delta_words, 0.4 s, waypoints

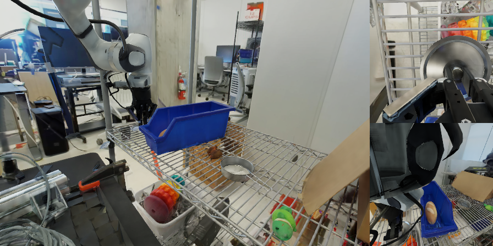R -168 291 746, 0 100 0, 73 0 68, 18. Camera 333, 1 35 94, 100 -3 0

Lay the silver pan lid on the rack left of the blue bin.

R right 4 down 18 away 6 cw 1 close 18
